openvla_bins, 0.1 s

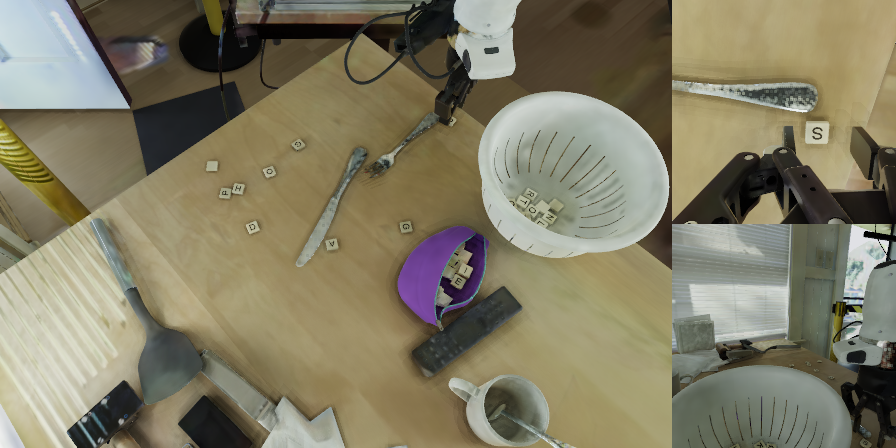R 215 -211 872, 0 44 90, 60 -72 35, 46. Camera 721, 0 -44 -90

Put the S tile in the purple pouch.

128 131 131 128 128 128 133
